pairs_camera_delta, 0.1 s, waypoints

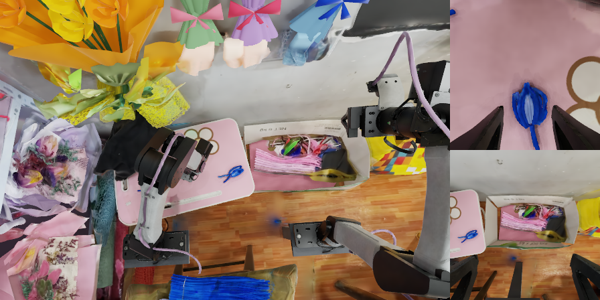R 345 -77 582, -2 -17 98, 100 -8 1, 90. L -177 78 996, -41 10 91, 33 -91 25, 46. Camera 1029, -1 -29 -96

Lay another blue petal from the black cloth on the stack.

R: position x=+0 y=+0 z=+0 | L: position x=-50 y=+15 z=-40 rotation rx=-1.1 ry=-4.0 rz=-14.0 grip=+1
